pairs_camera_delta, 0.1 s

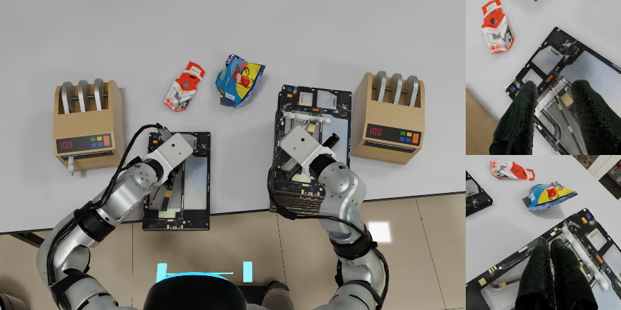R 113 -36 821, -43 -52 74, 67 -73 -13, 0. L -127 0 902, 25 -32 92, 63 77 10, 28. Camera 944, 1 -40 -92

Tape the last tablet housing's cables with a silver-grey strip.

R: position x=-40 y=+9 z=+19 rotation rx=+0.0 ry=+3.0 rz=+0.7 | L: position x=-65 y=+6 z=-2 rotation rx=+0.0 ry=-12.6 rz=+3.8 grip=+1
